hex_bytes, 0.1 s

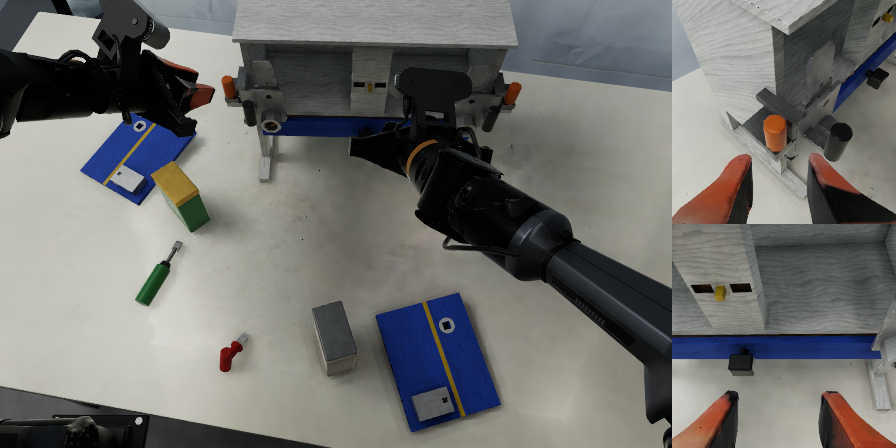R 97 510 400, -6 64 77, 99 11 -2, 46. L -172 470 447, 58 59 56, 68 3 -74, 28. Camera 704, 1 88 47, 100 -1 0

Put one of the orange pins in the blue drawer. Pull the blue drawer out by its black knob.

7C278C8A27DC8007D18C57F9800801800800800B89
